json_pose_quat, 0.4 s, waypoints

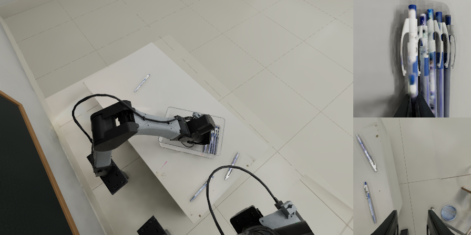R 259 -286 277, 45 -11 -89, -20 -98 2, 28. L 416 -6 22, 47 -25 -85, 49 -73 48, 7. Camera 134 -118 809, 29 33 -90, 75 -67 0
{"right": {"position": [0.259, -0.286, 0.277], "rotation": [0.032, 0.967, -0.097, 0.234], "gripper": 0.028}, "left": {"position": [0.416, -0.006, 0.022], "rotation": [0.201, 0.910, 0.309, 0.191], "gripper": 0.007}}

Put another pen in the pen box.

{"right": {"position": [0.259, -0.285, 0.277], "rotation": [0.030, 0.967, -0.096, 0.234]}, "left": {"position": [0.414, -0.006, 0.016], "rotation": [0.202, 0.908, 0.311, 0.194], "gripper": 0.001}}
